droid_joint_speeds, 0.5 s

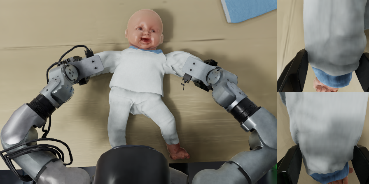R joints -59 -62 57 -2 29 49 31, 315 -194 29, 33 14 -93, 86 -46 23, 57. L joints -67 65 -66 -1 -26 48 -35, 325 187 30, 31 -14 -94, -91 -34 -25, 55. Camera 149 2 861, 12 1 -99, 0 -100 -1

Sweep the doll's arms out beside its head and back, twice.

[0.75, 0.73, -1.22, -0.59, 0.76, 1.15, -1.54, 0.76, 0.93, -0.54, 1.37, -0.65, -0.93, 1.16, 1.62, 0.80]
